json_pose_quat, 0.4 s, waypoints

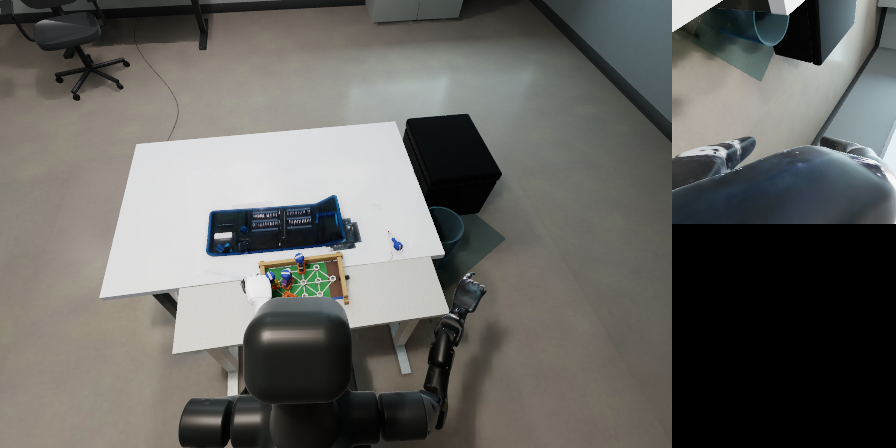R 428 -549 128, 71 -39 -59, 59 -13 80, 48, tips -34 81 169, -36 148 180, -33 94 115, -52 94 112, -70 99 108. L 439 202 113, 49 44 -75, 85 -6 52, 14, tips 3 93 163, 5 134 174, 14 99 111, 32 102 111, 50 107 111. Camera -87 -48 1237, 57 -3 -82, -3 -100 2
{"right": {"position": [0.428, -0.549, 0.128], "rotation": [0.409, 0.727, 0.516, 0.196], "gripper": 0.048, "thumb": [-0.034, 0.081, 0.169], "index": [-0.036, 0.148, 0.180], "middle": [-0.033, 0.094, 0.115], "ring": [-0.052, 0.094, 0.112], "little": [-0.070, 0.099, 0.108]}, "left": {"position": [0.439, 0.202, 0.113], "rotation": [0.030, 0.640, 0.684, 0.350], "gripper": 0.014, "thumb": [0.003, 0.093, 0.163], "index": [0.005, 0.134, 0.174], "middle": [0.014, 0.099, 0.111], "ring": [0.032, 0.102, 0.111], "little": [0.050, 0.107, 0.111]}}

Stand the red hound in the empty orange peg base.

{"right": {"position": [0.427, -0.549, 0.129], "rotation": [0.409, 0.726, 0.516, 0.198], "gripper": 0.052, "thumb": [-0.034, 0.082, 0.169], "index": [-0.036, 0.146, 0.180]}, "left": {"position": [0.426, 0.102, 0.093], "rotation": [-0.039, 0.740, 0.579, 0.339], "gripper": 0.006, "little": [0.050, 0.107, 0.110]}}
